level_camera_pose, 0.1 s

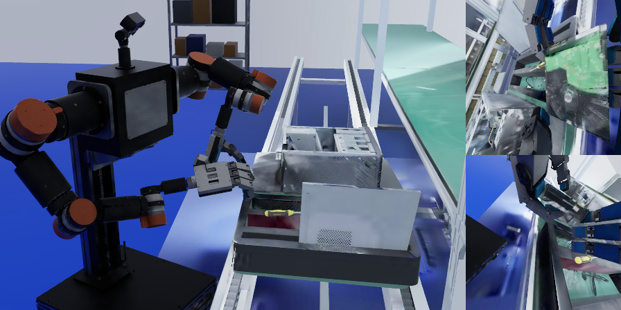R -25 734 1728, 9 74 66, -93 -18 33, 80, tips -100 -47 146, -134 -161 144, -92 -157 141, -64 -172 138. L 26 735 1833, 91 35 -22, -40 63 -67, 55, tips -102 60 138, -107 128 140, -80 143 139, -52 158 135. Base. Head 26 43. Camera 935, 0 34 94, 100 0 0
R494684682509574566407482533080t500500500i500500500m500500500r500500500 L506684708591535478460563433055t500500500i500500500m500500500r500500500 B500500500 E500500

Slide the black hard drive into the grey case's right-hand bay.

R494685683510572569407481532078 L507683710592534481462567437054t500501500r499501500
